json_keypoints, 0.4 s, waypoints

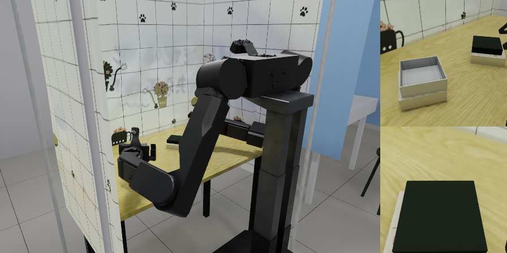R 476 -27 63, 72 53 -45, 59 -81 0, 99. L 360 298 126, 74 -65 -17, -66 -75 0, 99. Camera -562 792 598, 72 -60 -34, -64 -77 0
{"right": {"points": [390.0, -90.4, 117.5, 441.1, 20.9, 63.2, 511.7, -75.0, 63.7]}, "left": {"points": [271.5, 376.0, 147.1, 320.3, 253.1, 125.8, 399.4, 342.1, 126.3]}}

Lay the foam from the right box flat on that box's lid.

{"right": {"points": [408.8, -76.9, 98.8, 459.1, 34.6, 43.9, 530.1, -61.9, 43.6]}, "left": {"points": [271.6, 376.0, 147.1, 320.2, 253.0, 125.8, 399.5, 341.9, 126.4]}}
